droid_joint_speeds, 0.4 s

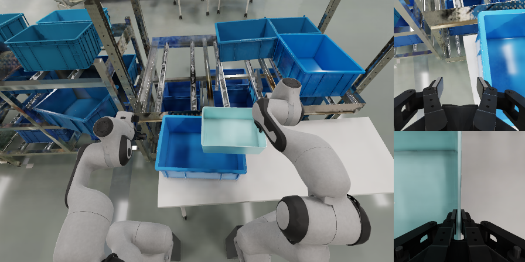R joints 20 -18 -27 -128 -3 112 -47, 460 -320 286, 1 9 -100, -7 -99 -9, 6. L joints -7 -41 14 -150 5 134 -33, 433 298 313, 42 -6 -90, -14 -99 -1, 51. Camera -104 6 1182, 54 0 -84, -4 -100 -3

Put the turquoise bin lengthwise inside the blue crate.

[0.09, -0.01, 0.14, -0.04, 0.04, 0.02, 0.20, 1.00, 0.00, 0.00, 0.00, 0.00, 0.00, 0.00, 0.00, 0.40]
